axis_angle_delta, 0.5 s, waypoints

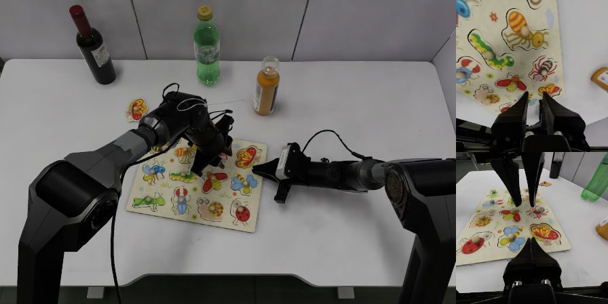R 362 -78 17, 24 85 -46, 96 -27 0, 0. L 375 8 56, 1 -31 -95, 86 -48 17, 26. Camera 9 -3 847, 44 0 -90, 1 -100 1

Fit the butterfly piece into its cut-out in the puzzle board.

right position: -0.3 -0.3 -0.7; rotation: -0.88 0.47 0.00 1.7
left position: 8.3 12.5 1.3; rotation: 0.29 -0.43 -0.86 38.3; gripper: 2.7
